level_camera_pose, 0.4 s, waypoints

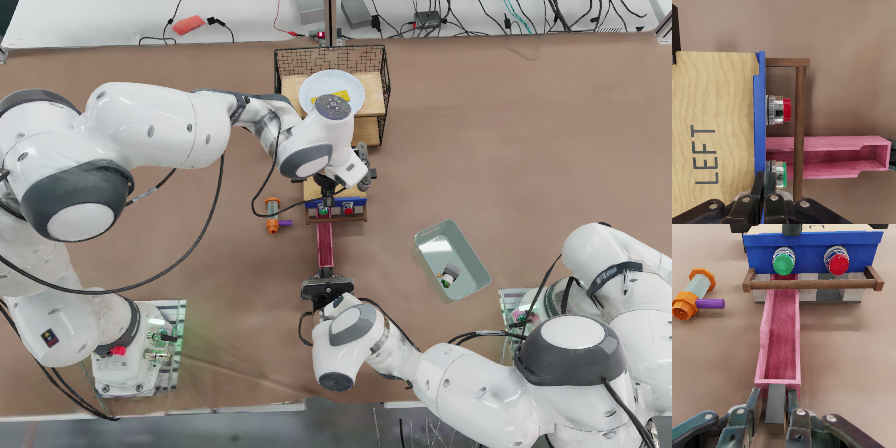R -33 1040 313, -5 59 81, 100 0 6, 24. L -32 940 486, -5 100 -4, 8 -3 -100, 0. Camera 1055, -1 91 40, 100 1 0
R492760328495559581600500506024 L492735371495600496508497400000

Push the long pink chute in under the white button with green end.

R493759329495561579600500506023 L492737371494600496508497400000
